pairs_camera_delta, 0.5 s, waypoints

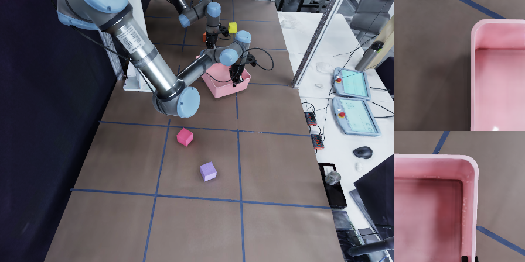R 224 -279 1319, 0 58 81, 41 74 -53, 7. L 93 -513 1483, -1 57 82, 41 75 -52, 7. Camera 1017, 0 -58 -82

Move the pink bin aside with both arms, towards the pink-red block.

R: position x=-42 y=+3 z=-3 rotation rx=+0.1 ry=+4.0 rz=+5.6 grip=-7 | L: position x=-6 y=-6 z=+4 rotation rx=-0.2 ry=+4.4 rz=+5.8 grip=-7
